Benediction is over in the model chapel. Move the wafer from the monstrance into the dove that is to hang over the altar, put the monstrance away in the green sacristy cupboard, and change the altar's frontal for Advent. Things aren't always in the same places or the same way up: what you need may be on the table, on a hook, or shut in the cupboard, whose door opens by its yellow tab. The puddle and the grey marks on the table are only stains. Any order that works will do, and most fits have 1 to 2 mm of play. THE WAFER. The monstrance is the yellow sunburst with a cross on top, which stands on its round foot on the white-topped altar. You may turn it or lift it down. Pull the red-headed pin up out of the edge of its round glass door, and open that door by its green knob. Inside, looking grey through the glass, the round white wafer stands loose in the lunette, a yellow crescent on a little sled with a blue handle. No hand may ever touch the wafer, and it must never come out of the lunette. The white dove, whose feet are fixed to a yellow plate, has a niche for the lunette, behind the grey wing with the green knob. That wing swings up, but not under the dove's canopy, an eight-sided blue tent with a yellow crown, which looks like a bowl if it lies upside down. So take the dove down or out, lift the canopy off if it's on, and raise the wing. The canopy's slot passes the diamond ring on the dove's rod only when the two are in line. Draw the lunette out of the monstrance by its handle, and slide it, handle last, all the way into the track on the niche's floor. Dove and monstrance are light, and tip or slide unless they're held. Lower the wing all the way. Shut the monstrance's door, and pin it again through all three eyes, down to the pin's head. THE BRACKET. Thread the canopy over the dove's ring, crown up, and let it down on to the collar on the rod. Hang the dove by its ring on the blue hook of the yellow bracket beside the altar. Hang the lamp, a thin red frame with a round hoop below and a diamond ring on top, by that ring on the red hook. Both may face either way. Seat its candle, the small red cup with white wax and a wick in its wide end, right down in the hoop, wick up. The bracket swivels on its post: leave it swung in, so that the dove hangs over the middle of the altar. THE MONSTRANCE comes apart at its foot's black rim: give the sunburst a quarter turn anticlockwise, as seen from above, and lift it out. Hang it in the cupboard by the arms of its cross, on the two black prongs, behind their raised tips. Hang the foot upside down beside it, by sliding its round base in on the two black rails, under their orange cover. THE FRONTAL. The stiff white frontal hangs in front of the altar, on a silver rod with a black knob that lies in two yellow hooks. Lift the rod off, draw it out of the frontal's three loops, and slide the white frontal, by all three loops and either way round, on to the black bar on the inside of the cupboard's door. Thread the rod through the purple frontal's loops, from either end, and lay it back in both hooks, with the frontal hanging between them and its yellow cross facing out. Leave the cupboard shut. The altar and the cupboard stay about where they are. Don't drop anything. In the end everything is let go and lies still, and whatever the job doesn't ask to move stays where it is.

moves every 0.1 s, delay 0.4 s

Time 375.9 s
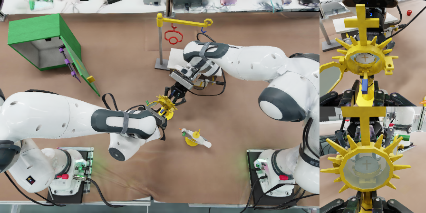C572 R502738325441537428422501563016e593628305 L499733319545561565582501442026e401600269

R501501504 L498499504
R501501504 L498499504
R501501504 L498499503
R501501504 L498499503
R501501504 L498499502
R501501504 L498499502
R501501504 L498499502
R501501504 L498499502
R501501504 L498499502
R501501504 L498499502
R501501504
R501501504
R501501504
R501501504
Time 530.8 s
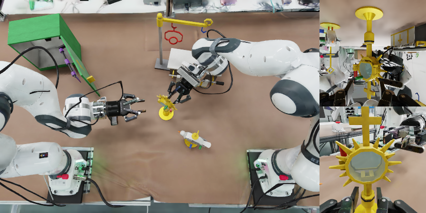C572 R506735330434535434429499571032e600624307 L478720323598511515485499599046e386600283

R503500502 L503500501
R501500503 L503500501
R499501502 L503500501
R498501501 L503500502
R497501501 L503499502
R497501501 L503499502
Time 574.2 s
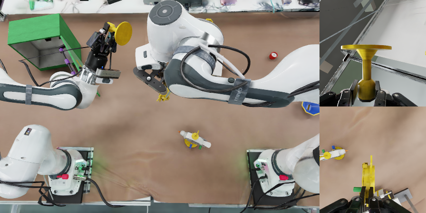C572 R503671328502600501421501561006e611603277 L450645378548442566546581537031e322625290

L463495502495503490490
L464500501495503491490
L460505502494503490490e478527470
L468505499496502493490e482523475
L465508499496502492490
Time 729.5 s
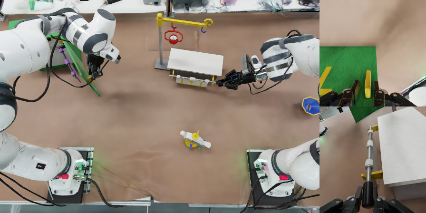C572 R575744362417556498517530594019e624607297 L408719361457587474552500414027e389601286

L497508497
L496511496
L497509497
L497508497
L497508498
L497509498
L497510498
L497508498
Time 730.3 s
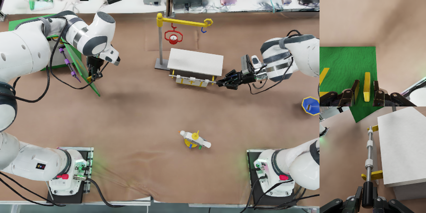C572 R575744362417556498517530594019e624607297 L407722360457587474551500414027e389601286

L498506499
L499503500
L500502501
hold
hold
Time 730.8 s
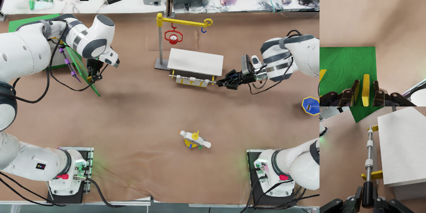C572 R575744362417556498517530594019e624607297 L405724359457587474551500414027e389601286

hold
hold
hold
hold
hold
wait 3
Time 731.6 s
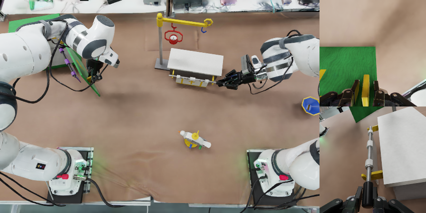C572 R575744362417556498517530594019e624607297 L405724359457587474552500414027e389601286

hold
hold
hold
hold
hold
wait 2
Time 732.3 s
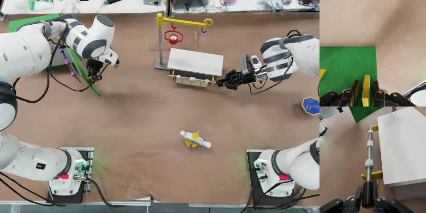C572 R575744362417556498517530594019e624607297 L405725359457587474552500415027e389601286

hold
L501499501500500500473
L501499501500500500473
L501499501500500500474
L501499500500500500489
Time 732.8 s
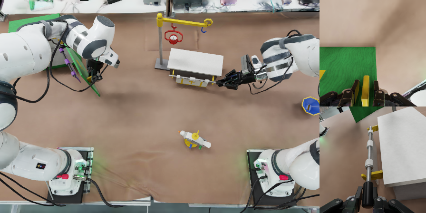C572 R575744362417556498517530594019e624607297 L405725358457587474552500415027e389602286

L501499500500500500489
L501499500500500500489
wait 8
L490499493500506500490
L480499487500511500490
L469499481500517500490
L460499477500521499490
L453499475500523499490
L450499476500524498490
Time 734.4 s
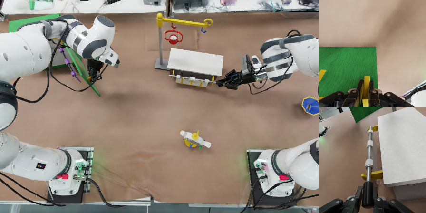C572 R575744362417556498517530594019e624607297 L405725359457587475551501414011e388601286

L448499479500524498490
L447499481500524498490
L449499485500523498490
L452499488500521498490
L456499491501519498490
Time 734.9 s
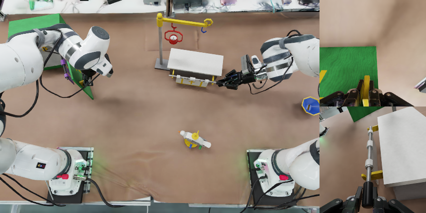C572 R575744362417556498517530594019e624607297 L395725353451586484532500405011e386598276

L460499493501517498490
L464499495501515498490
L468499497501513498490
L473499498501512498490
L479499499501509498490
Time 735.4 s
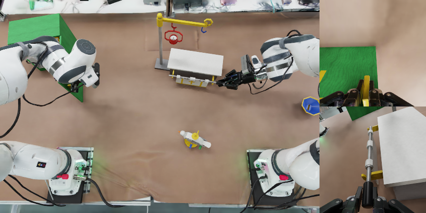C572 R575744362417556498517530594019e624607297 L382725349449586495510499400011e382595263

L482499500501508498490
L484499500501508498490
L483499500501508498490
L483499500501508498490
L482499500501508498490
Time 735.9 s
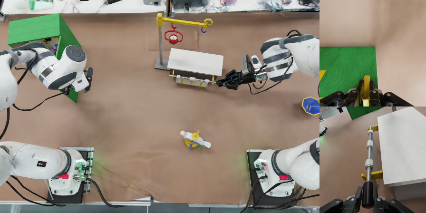C572 R575744362417556498517530594019e624607297 L374725347449586500498499400011e380595256

L485499500502507498490
L488499501502506498490
L491499501502505498490
L493499501501504498490
L494499501501504498490
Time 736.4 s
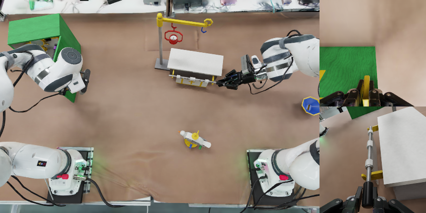C572 R575744362417556498517530594019e624607297 L370725347449586503493499400011e379595254

L494499501501504498490
L494499501501504498490
L494499501501504498490
L494499501501504498490
L494499501501504498490
L494499501501504498490
L495499501501504498490
L495499501501504498490
L494499501501504498490
L494499501501503498490
L495499501501504498490
L495499501501504498490
L495499501501504498490
L495499501501504498519
L495499501501504498519
L495499501501504498519
L494499498501503498510
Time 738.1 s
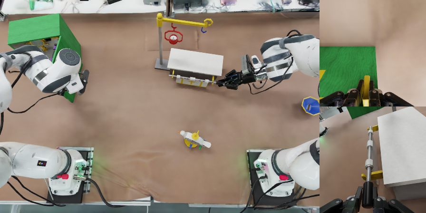C572 R575744362417556498517530594019e624607297 L369725347449586503491499400011e379595253

L494499495
L496500493
L498501492
L498502492
L498502492
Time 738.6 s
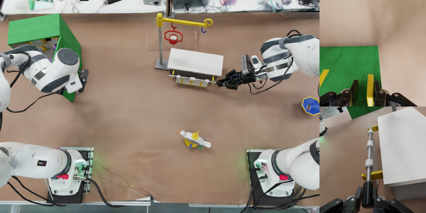C572 R575744362417556498517530594019e624607297 L369724349450586506489500401030e378595253

L498502492
L498502492
L498502492
L498502492
L504492492
L510482493
L516472494
L521466492
L519473492
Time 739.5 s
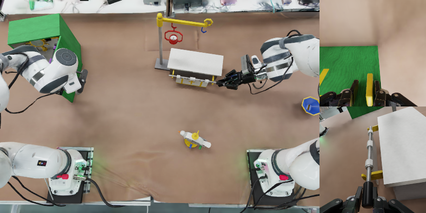C572 R575744362417556498517530594019e624607297 L368724349450587506488500401030e378595251

L515482495
L511491496498498500500
L509498496497497500500
L508500496496497500500
L509500496496498500500
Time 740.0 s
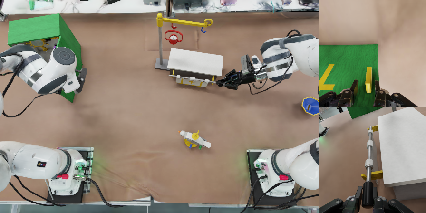C572 R575744362417556498517530594019e624607297 L371716348451586509486503401030e376596244

L509500497496498500500
L509500497497498499500
L509500497497498499500
L509500497497498499500
L509500497497498499500
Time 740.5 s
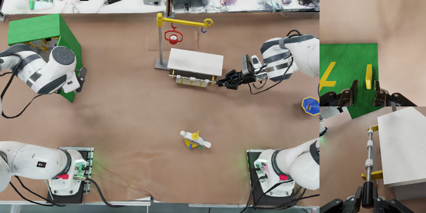C572 R575744362417556498517530594019e624607297 L371715347450586510486503401030e376596242

L509500497497498499500
L509500497497498499500
L508499498497498500500
L506499500
L504499502
L502501502
L501502502
L501502502
L501502502
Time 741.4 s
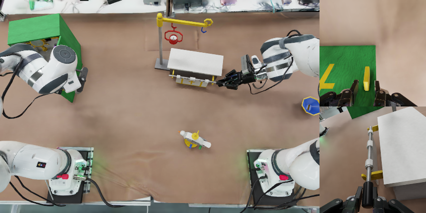C572 R575744362417556498517530594019e624607297 L373714346451587507487501401030e376596242

L501502502
L501502502
L502502502
L501502502
L501501501
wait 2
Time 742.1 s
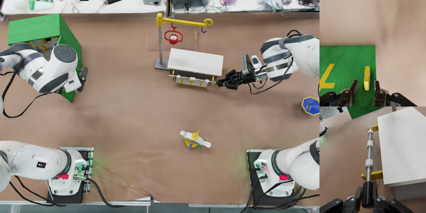C572 R575744362417556498517530594019e624607297 L373714346451587507488501401030e376596242

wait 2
L510490500
L520480501501501500500
L533484503502503500500
L541490506503505500500
L544499506503505499500
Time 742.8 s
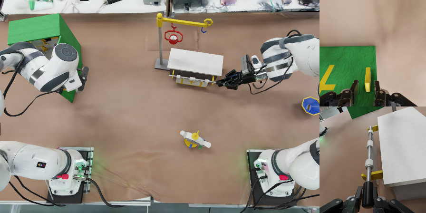C572 R575744362417556498517530594019e624607297 L373715347451587506488500401030e377596244

L545506506504504499500
L546510507504504499500
L547512509504504498500
L535511509503502498500
L536511511504502497500
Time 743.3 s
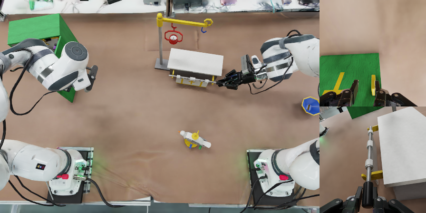C572 R575744362417556498517530594019e624607297 L387711348452587510482501402030e377596244

L538511512505502497500
L544512512507502497500
L535510510506502497500
L537510511506502497500
L538510513507503497500
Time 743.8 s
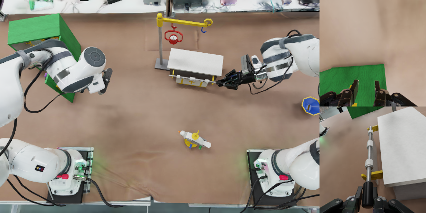C572 R575744362417556498517530594019e624607297 L402713349453587515477504403030e380595250

L543510514508503497500
L533508513507502498500
L535509513508502498500
L537509515508503497500
L543509516509503496500
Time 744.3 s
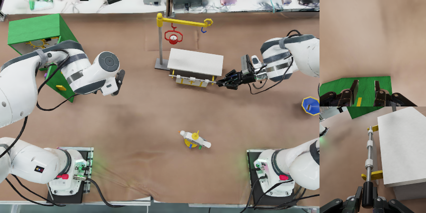C572 R575744362417556498517530594019e624607297 L416716350457588520474509404030e384595255

L534508514508503497500
L536508513508502496500
L538509513508502495500
L544509514509502494500
L535507512507502496500
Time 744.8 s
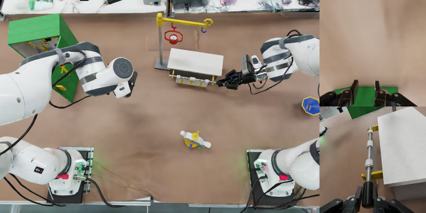C572 R575744362417556498517530594019e624607297 L429719352460588526472515405030e387596261

L537508512507502495500
L540508512508502494500
L546508513509502493500
L536507511507502494500
L539508510507502494500
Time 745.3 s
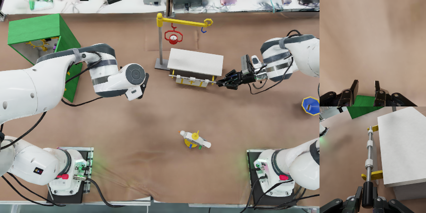C572 R575744362417556498517530594019e624607297 L445721354465587533470523407030e391597268

L541508510507502493500
L547508511508502492500
L538507509506502493500
L540507509506502493500
L543507509507502492500
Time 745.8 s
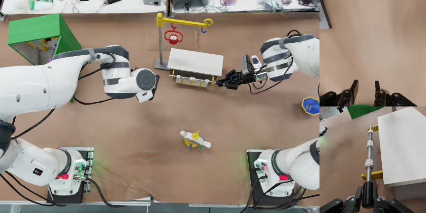C572 R575744362417556498517530594019e624607297 L457723355470587539470530409030e395599273

L549507510508502491500
L539506508506501492500
L541507507506501492500
L543506508507502491500
L549506509508502490500
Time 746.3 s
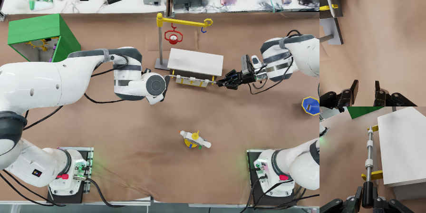C572 R575744362417556498517530594019e624607297 L473725356477586545471538412030e400602279

L540505507506502492500
L542506506506502492500
L544506507507502491500
L550506508508502490500
L540505507506502492500
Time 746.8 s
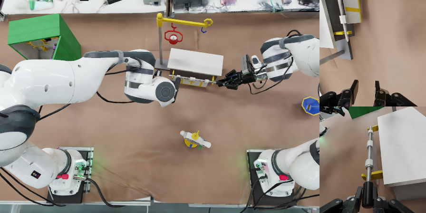C572 R575744362417556498517530594019e624607297 L487727356485585550474546415030e405606284

L542506507506502492500
L544506508507502491500
L544505509508502491500
L549505507508502490500
L552506507509503490500
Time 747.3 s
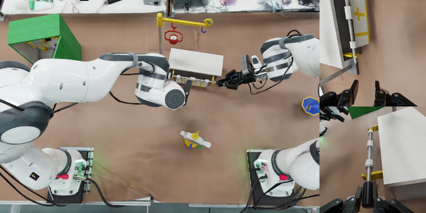C572 R575744362417556498517530594019e624607297 L502729356492583555477553418030e411610288

L543505507507503491500
L544506508508503491500
L546506509508503491500
L548507511509503491500
L548508511508503491500
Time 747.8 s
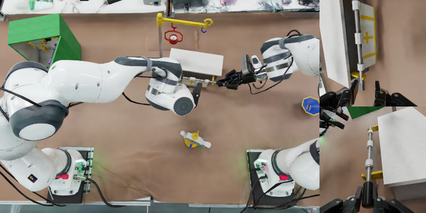C572 R575744362417556498517530594019e624607297 L517730356501579562481561423030e418616291

L537508510507502493500
L526511514505502495500
L517512518504502496500
L512511520504501497500
L510510519503501497500
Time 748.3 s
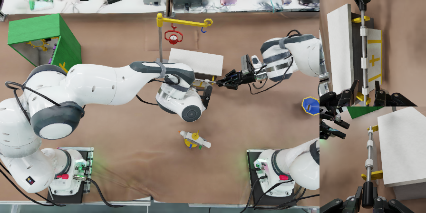C572 R575744362417556498517530594019e624607297 L532732357509574567485568428030e426623293

L510508516503502497500
L510507513502502497500
L510506511502503497500
L510506511502503497500
L510506511502503497500
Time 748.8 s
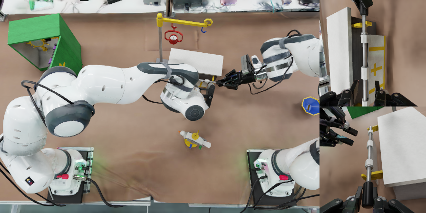C572 R575744362417556498517530594019e624607297 L536737362509572569487569429030e430629296

L509505510502503497500
L509503507502503497500
L509501505502504497500
L509500504502504497500
L508499504502504497500
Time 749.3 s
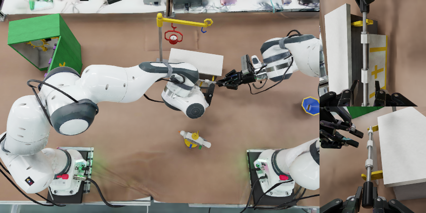C572 R575744362417556498517530594019e624607297 L536740365509572569487569429030e431631297

L507499504502503498500
L507499504502503498500
L507499504502503498500
L507500503502503498500
L507500503502503498500
L506500503502503498500
L506500502502503498500
L505500502501503498500
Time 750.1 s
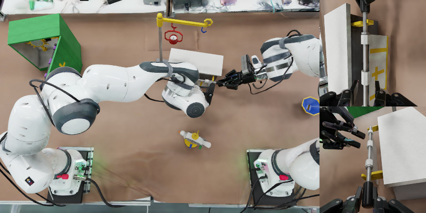C572 R575744362417556498517530594019e624607297 L537740365509572569487570429030e431632298

L505500502501502498500
L505500502501502498500
L504500502501502498500
L504500502501502498500
L504500502501502498500
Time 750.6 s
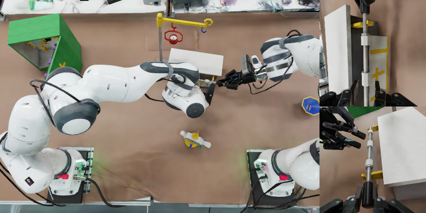C572 R575744362417556498517530594019e624607297 L537740366510571569487570430030e432633298

L504500502501502498500
L504500502501502498500
L504500502
L502500501
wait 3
L501503503
L502506506
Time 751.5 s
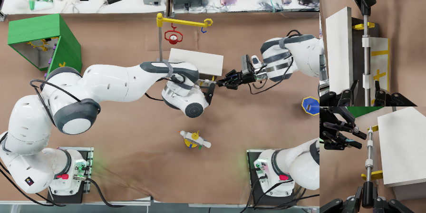C572 R575744362417556498517530594019e624607297 L538740366512571570487571431030e432633298

L501506506
L502508507
L503508507
L503507507
L503507507499499499500
L503507508
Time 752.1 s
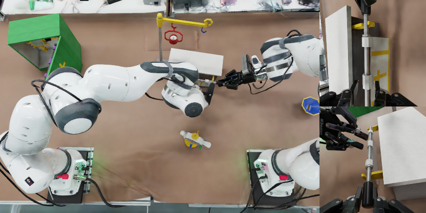C572 R575744362417556498517530594019e624607297 L538741367512570570487571431030e432633298

L503507508
L503506506
L502504504
L502502502
L502500502
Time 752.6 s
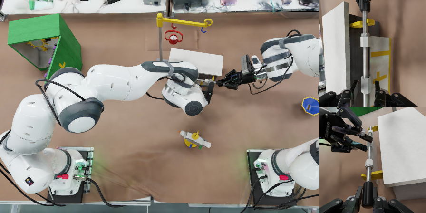C572 R575744362417556498517530594019e624607297 L538744370512571570487571431030e433636299

L501499501
hold
hold
hold
hold
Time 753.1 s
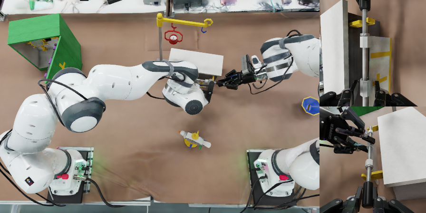C572 R575744362417556498517530594019e624607297 L539745371512571570488571430030e433637300

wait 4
L500500500499500501470
L500500500499500501470
L500501500499500501471
L499502499499500501482
L499502499499500501482
L499502499499500501482
L499502499
L499502499
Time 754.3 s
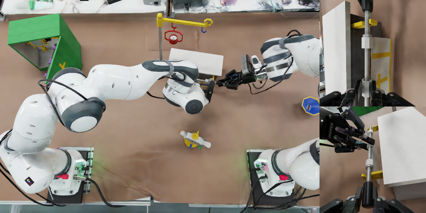C572 R575744362417556498517530594019e624607297 L539745371512570570488571431018e433637300

L499502499
L499502499
L499502500
L499502500
L499502499
L499502499
L499502499
L499502499
L499502499
L499502499
L499502499
L499502499
L499502500
L499502500
L499502500
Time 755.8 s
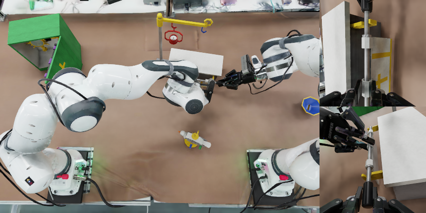C572 R575744362417556498517530594019e624607297 L539745371512571570488571430018e433638300

R501497501 L499499500
R500494500 L499495500
R500491500 L499492500
R500488499 L499490500
R500485499 L499487500
R500482498 L499484500
R504482497 L498484500
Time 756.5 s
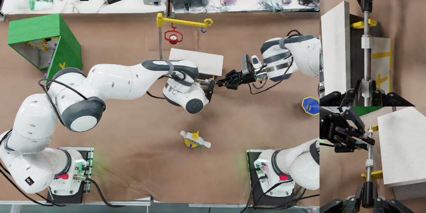C572 R575744362417556498517530594019e624607297 L539745371512571569487570430018e433638300

R509483496 L498485500
R513483496 L498485500
R516484495 L497486500
R517485494 L497487500
R518486492 L497488499
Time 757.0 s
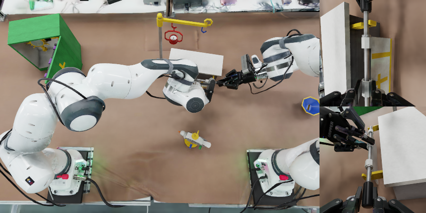C572 R576744362417556497517530594019e624607297 L540745371512572568487569429018e433638301

R517488491499502502490 L496489499
R517489490 L496490498
R519489489 L496490498
R521489489 L496490497
R522490488 L496491497
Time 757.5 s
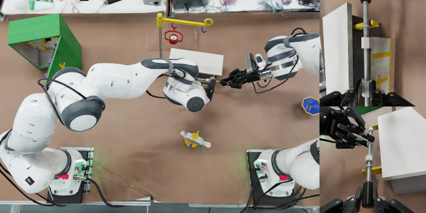C572 R580743363417556496516530594019e626607296 L540744372512572568487569429018e433637301

R522490487 L497492496
R520491487 L497493496
R518492487 L497493496
R516492487 L497493496
R515492488 L496494496
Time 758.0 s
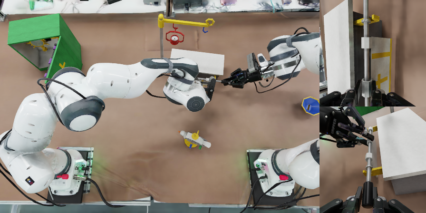C572 R582742363417555496516530594019e627607296 L540743372512572569488570429018e433637301

R510492489 L496494497
R504492489 L496495497
R499491489 L496495496
R497491488 L497496496
R497491488 L497496496
